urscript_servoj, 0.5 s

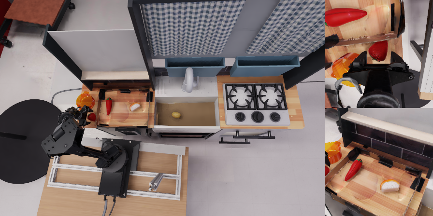R joints 50 5 45 -14 32 -23, 177 179 33, 18 -1 -98, -98 10 -18, 52. Camera 17 -250 850, 27 8 -96, 10 -99 -6
servoj([0.8693, 0.0884, 0.7862, -0.2377, 0.5601, -0.4009])
rq_move(5)

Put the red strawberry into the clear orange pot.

servoj([0.8525, 0.1259, 0.7940, -0.2544, 0.5272, -0.3891])
rq_move(255)
